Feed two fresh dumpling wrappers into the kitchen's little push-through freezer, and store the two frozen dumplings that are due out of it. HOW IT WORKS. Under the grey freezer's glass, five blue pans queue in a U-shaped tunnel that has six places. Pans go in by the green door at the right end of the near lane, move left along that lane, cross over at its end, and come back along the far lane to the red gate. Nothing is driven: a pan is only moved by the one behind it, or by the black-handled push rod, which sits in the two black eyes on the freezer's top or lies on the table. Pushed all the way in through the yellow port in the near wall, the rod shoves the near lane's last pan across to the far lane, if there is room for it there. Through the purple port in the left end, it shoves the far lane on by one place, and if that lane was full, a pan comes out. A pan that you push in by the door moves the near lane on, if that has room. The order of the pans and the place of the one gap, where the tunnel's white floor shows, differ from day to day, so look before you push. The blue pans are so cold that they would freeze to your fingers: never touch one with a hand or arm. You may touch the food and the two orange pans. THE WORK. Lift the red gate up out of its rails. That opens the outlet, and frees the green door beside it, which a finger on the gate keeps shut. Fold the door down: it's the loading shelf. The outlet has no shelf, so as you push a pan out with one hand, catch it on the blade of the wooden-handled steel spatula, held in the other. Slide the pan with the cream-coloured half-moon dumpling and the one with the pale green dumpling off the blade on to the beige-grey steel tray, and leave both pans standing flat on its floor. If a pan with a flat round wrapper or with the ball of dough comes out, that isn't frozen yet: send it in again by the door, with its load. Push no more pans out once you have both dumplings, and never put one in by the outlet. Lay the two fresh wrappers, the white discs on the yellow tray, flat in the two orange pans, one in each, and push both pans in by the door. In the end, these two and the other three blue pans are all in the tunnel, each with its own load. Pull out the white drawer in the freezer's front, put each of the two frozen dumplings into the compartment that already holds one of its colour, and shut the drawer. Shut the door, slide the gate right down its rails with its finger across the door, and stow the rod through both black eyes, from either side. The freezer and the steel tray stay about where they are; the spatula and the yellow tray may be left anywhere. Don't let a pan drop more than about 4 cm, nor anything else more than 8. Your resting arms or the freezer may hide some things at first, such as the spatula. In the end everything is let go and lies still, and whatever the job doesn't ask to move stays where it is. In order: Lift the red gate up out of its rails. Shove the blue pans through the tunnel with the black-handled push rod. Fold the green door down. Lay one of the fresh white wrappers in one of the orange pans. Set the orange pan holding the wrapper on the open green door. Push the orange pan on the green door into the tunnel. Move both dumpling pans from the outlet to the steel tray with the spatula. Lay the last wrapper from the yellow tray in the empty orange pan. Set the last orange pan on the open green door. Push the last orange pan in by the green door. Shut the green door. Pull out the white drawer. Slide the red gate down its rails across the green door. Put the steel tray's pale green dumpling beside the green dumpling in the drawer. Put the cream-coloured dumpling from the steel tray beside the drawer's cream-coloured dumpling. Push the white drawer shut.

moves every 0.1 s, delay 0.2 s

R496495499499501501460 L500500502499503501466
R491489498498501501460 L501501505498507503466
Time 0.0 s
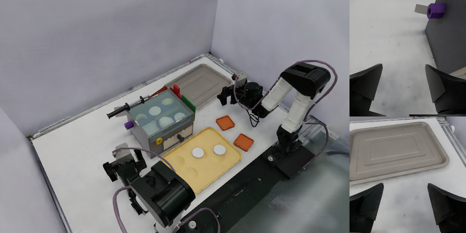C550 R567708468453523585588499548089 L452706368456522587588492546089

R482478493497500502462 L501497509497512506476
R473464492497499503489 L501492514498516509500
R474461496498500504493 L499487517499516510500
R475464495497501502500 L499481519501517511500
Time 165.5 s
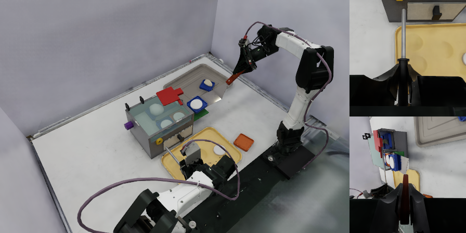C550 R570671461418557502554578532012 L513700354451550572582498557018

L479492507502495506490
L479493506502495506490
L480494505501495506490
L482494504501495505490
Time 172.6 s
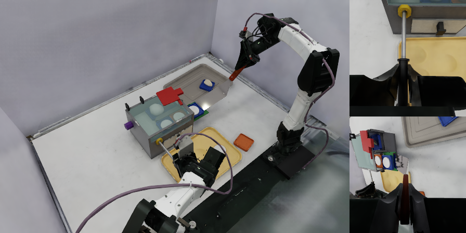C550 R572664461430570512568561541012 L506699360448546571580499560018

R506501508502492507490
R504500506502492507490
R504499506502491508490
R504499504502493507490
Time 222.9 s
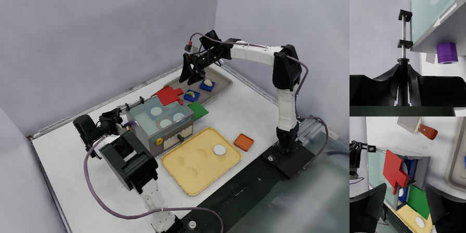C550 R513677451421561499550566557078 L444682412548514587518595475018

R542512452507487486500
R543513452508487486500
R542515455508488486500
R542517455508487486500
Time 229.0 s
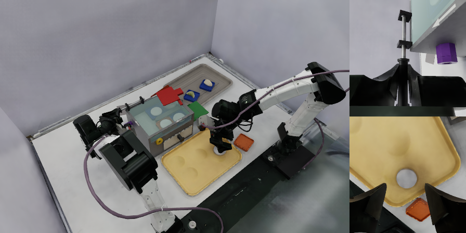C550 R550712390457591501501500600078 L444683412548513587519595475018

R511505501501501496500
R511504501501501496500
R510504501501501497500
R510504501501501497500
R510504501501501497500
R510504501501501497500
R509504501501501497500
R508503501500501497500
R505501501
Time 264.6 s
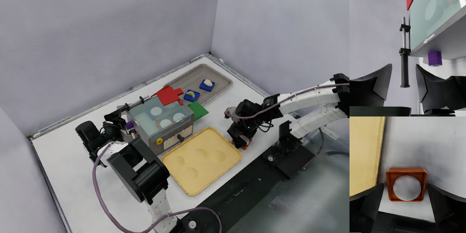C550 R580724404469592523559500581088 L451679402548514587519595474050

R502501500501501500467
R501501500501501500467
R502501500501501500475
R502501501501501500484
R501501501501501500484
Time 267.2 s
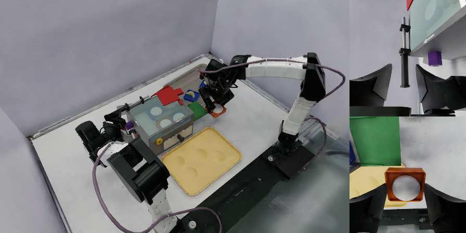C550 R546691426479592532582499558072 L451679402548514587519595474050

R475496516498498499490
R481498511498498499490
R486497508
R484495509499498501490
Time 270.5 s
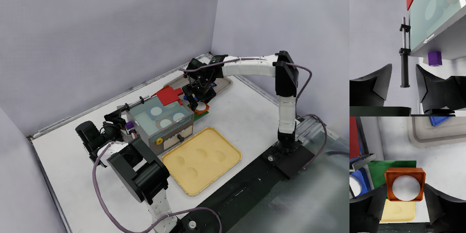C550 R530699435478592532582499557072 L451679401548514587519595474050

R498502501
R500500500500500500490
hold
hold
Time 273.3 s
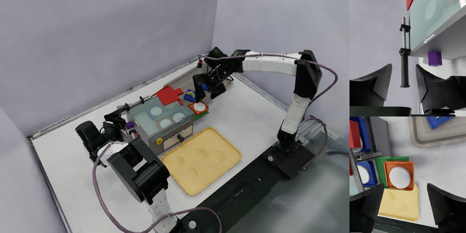C550 R536690438454585525581528551087 L451679401548514587519595474050

R492480509496500532500
R492480509497499528460
R493481510497499525460
R496487513500497519460
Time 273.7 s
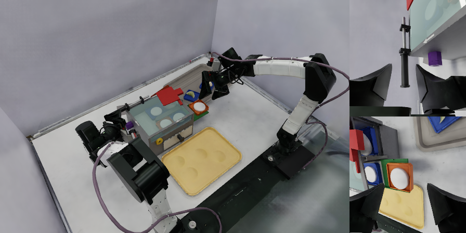C550 R539690440436574522574550545081 L451679401548514587519595474050

R500495514501495514460
R502500514502495509460
R503503514503495507471
R498511509502497504493
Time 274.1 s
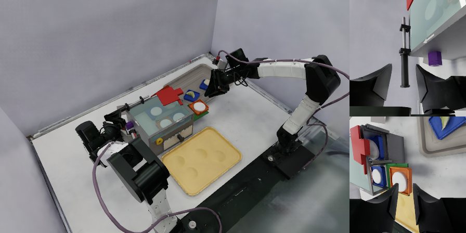C550 R540689445427564521566562542018 L451679401548514587519595474050

R494520504500499502500
R492518501
R491516500
R490512500
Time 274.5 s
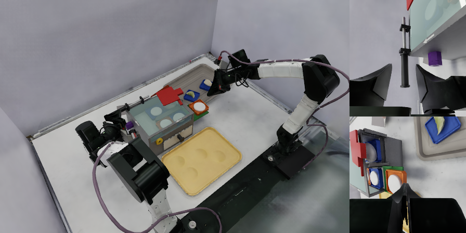C550 R541692447425563522565563543000 L451679401548514587519595474050

R490512499
R491511500
R492510500
R492509501
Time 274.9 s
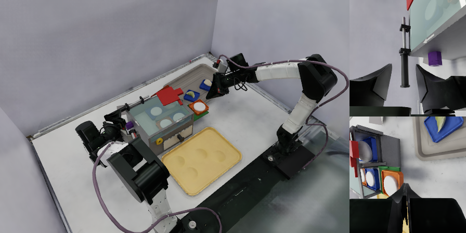C550 R540696446425562521564563543000 L451679401548514587519595474050

R493509500
R494505500
R495501499501499501500
R496499500
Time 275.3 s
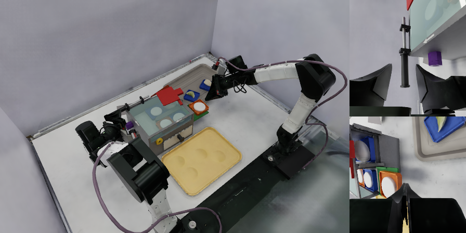C550 R540698446424562521564563544000 L451679401548514587519595474050

R496499500
R496499500
R496499500
R496499500
R496499500
R496499500
R496499500
R497499501
R498500501
hold
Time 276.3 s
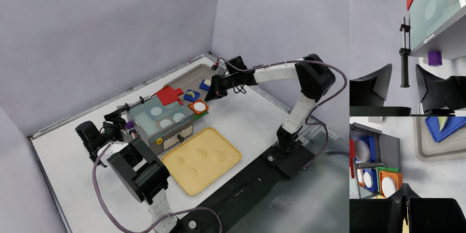C550 R539698446424561521563563544000 L451679401548514587519595474050

hold
R496501495499498500500
R493501490499496500500
R489501484499494500500
R488501482499493500500
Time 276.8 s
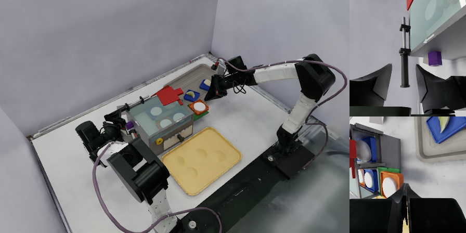C550 R538698445423561521563563545000 L451679401548514587519595474050

R491501486499495500500
R492501488499496500500
R493500490499496500500
R493500490499496500500
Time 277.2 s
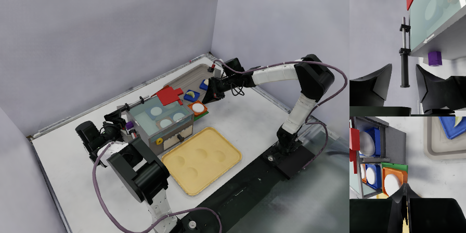C550 R535698441423561516560563549000 L451679401548514587519595474050

R494500490499496500500
R496500493
R496500493
R495500493500497500500
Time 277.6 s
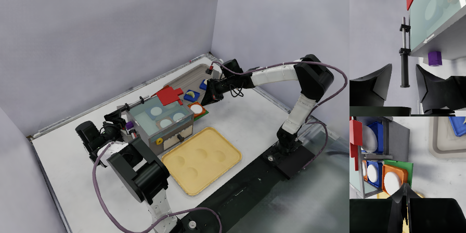C550 R534698438422561514559563550000 L451679401548514587519595474050

R495500493
R497500497
R500500501
R500500502
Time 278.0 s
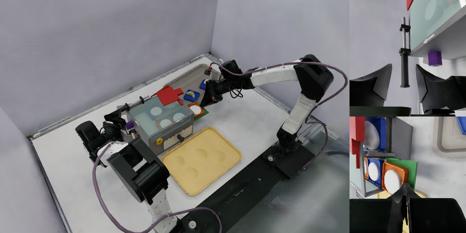C550 R533698436422561512557563552000 L451679401548514587519595474050

R500500502
hold
R500500502
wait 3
R500497500
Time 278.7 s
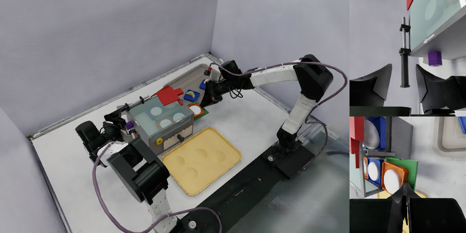C550 R532699435422561512558563552000 L451679401548514587519595474050

R499497500
R500497501
R500497501
R499497501
R500497501
R498497501500504501500
R496498502501508502500
R493501500500512502500
R492504498500515502500
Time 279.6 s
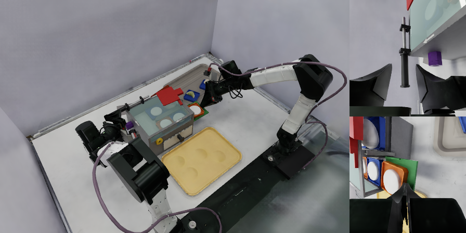C550 R532699435422561512558563552000 L451679401548514587519595474050

R485503493499513502500
R479499492500510502500
R477500489499507501500
R476500488499506501500
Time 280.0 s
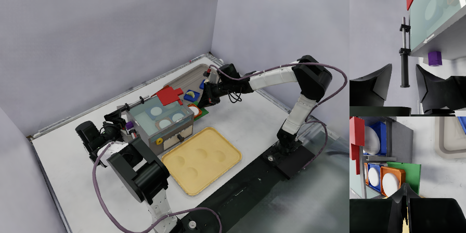C550 R529699434422560519560564548000 L451679401548514587519595474050

R475499488499505500500
R477500489499505500500
R482500492498505500500
R487501493498505499500
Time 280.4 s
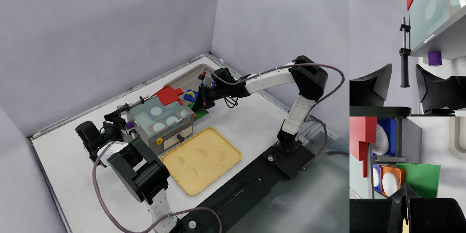C550 R522699429422559520560564547000 L451679401548514587519595474050

R490502494498505498500
R491502493498504497500
R493503494498504497500
R494503495498504497500
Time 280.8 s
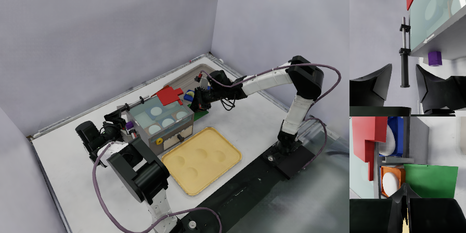C550 R518699426422559520561564547000 L451679401548514587519595474050

R494503495498504497500
R494503494498503497500
R497501495498502498500
R498500494499500499500
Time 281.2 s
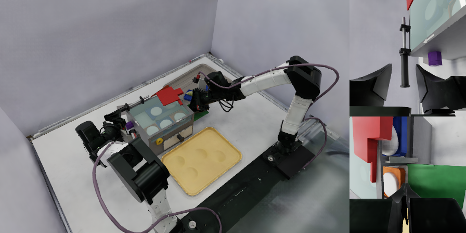C550 R516700425423560521562564546000 L451679401548514587519595474050

R498500494
R497500494
R498500495
R498500495
R498500495
R498500495
R498500495
R498500495
R498500495
R498500495
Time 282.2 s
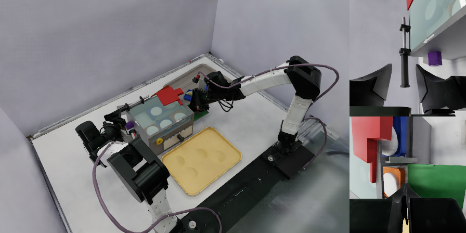C550 R516700425423560521563563546000 L451679401548514587519595474050

R498500495
R498500496
R498500495
R506501497498499499500
R515501499498497498500
R526499508498497498500
R538496515498498498500
R539495516499498497500
R540491520496503504500
R536487520493506511500
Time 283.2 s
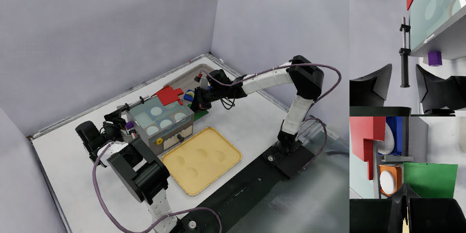C550 R520699428423561519562564545000 L451679401548514587519595474050

R536493516489509515500
R531492514487511518500
R523491508487511520500
R520489506486511522500
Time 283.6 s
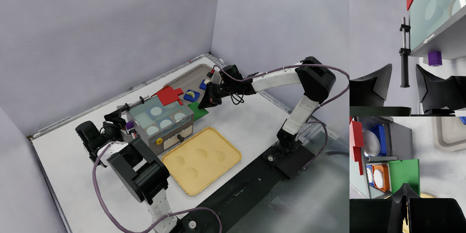C550 R532699435422559521562570535000 L451679401548514587519595474050

R519489508486512522500
R520492509485513522500
R521498509485513521500
R520501509485514522500
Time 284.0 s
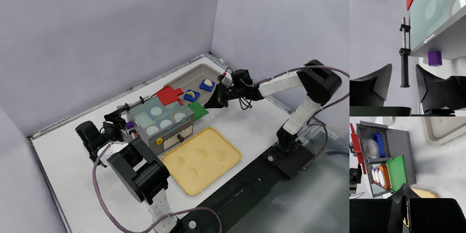C550 R539700436416549523553583516000 L451679401548514587519595474050

R509513507490511517500
R499524504495509512500
R494517503500506509500
R480499502504505508500
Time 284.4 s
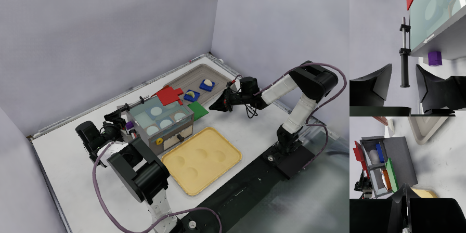C550 R545706438414542527543590496000 L451679401548514587519595474050

R468482502507504509500
R470478504507504508500
R473475506504505506500
R480473507501507503500
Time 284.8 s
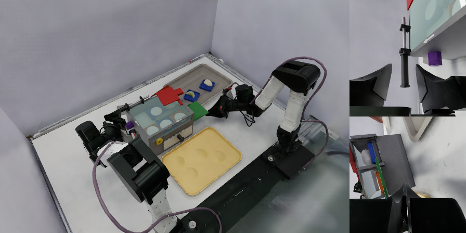C550 R539711435412539526539592495000 L451679401548514587519595474050

R486462507501506502500
R490450503502504502500
R488441498502502503500
R487444494500502502500
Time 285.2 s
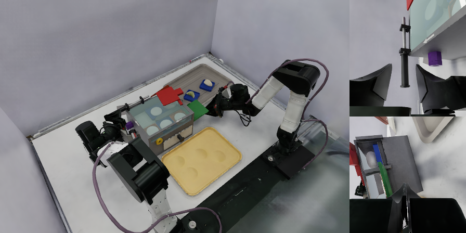C550 R533706435413539530539592494000 L451679401548514587519595474050

R486459491498503500500
R485471490496503498500
R485482490496504497500
R484484491497504498500
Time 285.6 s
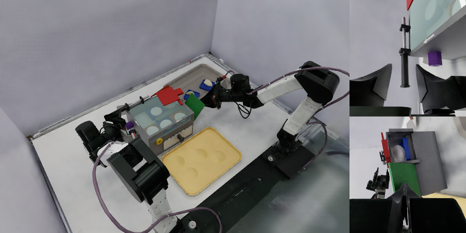C550 R528689432411534530535594499000 L451679401548514587519595474050

R490487495498504499500
R491489497499504500500
R491491499499504500500
R489491498499504501500
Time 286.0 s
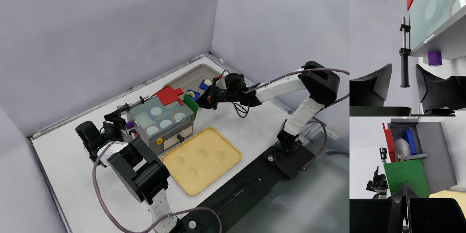C550 R523687427412538529538592496000 L451679401548514587519595474050

R488488498500503503500
R487486500501503504500
R492487501502501504500
R494488498502499503500
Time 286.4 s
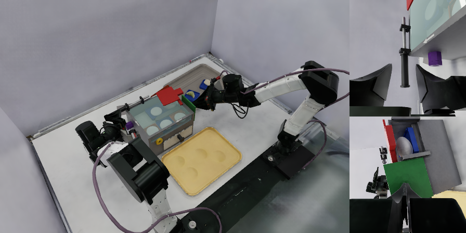C550 R520686426413539531539592495000 L451679401548514587519595474050

R495488497502498504500
R495488497501498504500
R495488497501498504500
R495488497501498504500
R495488497501498504500
R495488497501498504500
R495488497501498504500
R495488497501498504500
R496488497501498504500
R496488497502498503500
R496489497502498503500
R496489497501498503500
R496489497501498503500
R496489497501498503500
R502486500502497503500 L503495499500498499505
R508483502502496502500 L506490498500495497505
R517476512505498504540 L514481493500491492500
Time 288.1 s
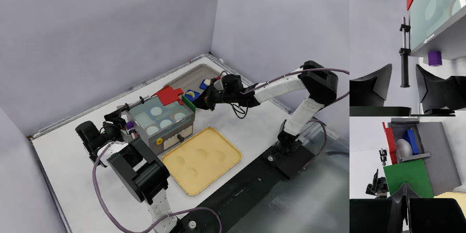C550 R520686427414539532539592495000 L451679402548514587519595474051

R525470521507501507540 L523471490500487487500
R524478521507503505540 L520469494501489490500
R519493527508511505521 L521464494502487487500
R513510529508517505517 L519466492501484484500
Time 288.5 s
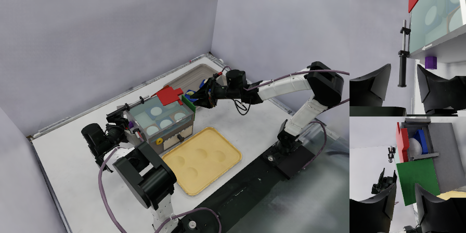C550 R522678428410532530533594499039 L456676399543512590529592474055

R504520534507523507508 L525474487498481479500
R498525539506528509500 L527472487498480477500
R492525535504527511500 L525475487498478477500
R493521532503526513500 L521485486496476475500
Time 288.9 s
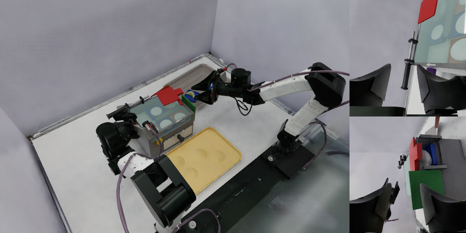C550 R522675433410520540523597504058 L464667395533507594544587478055

R499511529503522513500 L519499485494475473500
R504504526502519511500 L517508485492475473500
R511501522502515506500 L515515485491474473500
R514503518502511502500 L514519485491473474500
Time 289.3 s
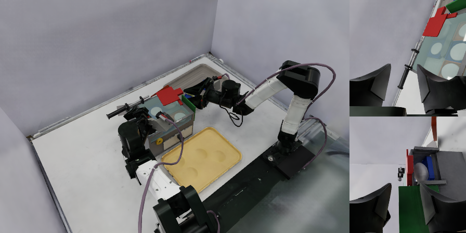C550 R515681437416510553514599504058 L475658391519502598562578487055

R514508515500509499500 L513524485492472475500
R514514514499508496500 L511527485493471476500
R514517514498508495500 L509534487493470478500
R514518514498508495500 L507537489493469479500
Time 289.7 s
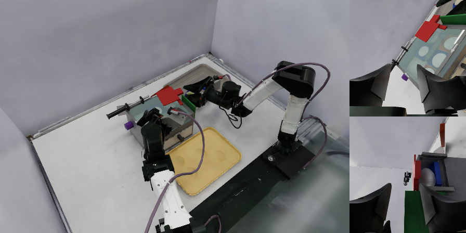C550 R514678439417502556507600506058 L486660388502506600579562494055

R514518514498508495500 L507535491496469479500
R514517514498508495500 L507530493499469478500
R514518514498508495500 L508531496500469478500
R514518514498508495500 L510530497501470478500
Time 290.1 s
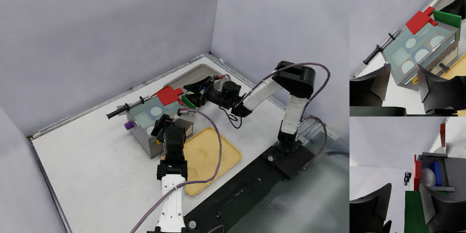C550 R514678439417502556507600506058 L495670386485515598589546506055

R514518514498508495500 L510532498500471480500
R514518513498508495500 L511531499501472481500
R514518514498508495500 L506520500503476484500
R513517511498507495500 L509517503504477484500
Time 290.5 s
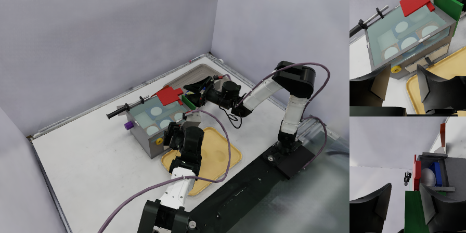C550 R514678439417502556507600506058 L502683385469527591592532522055

R512517510498506495500 L512516506505477483500
R512518509498505495500 L512512507505481486500
R512517509498505495500 L514518507503482486500
R511518508498505495500 L512518505502482486500
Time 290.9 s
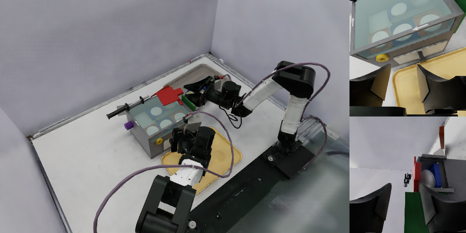C550 R515678440418502558507600506058 L507693385457534584590520538055

R511517508498505495500 L513516507503483487500
R511517508498505495500 L513515506502485489500
R511517508498505495500 L510513504502487491500
R512518509498505495500 L508509504502489493500
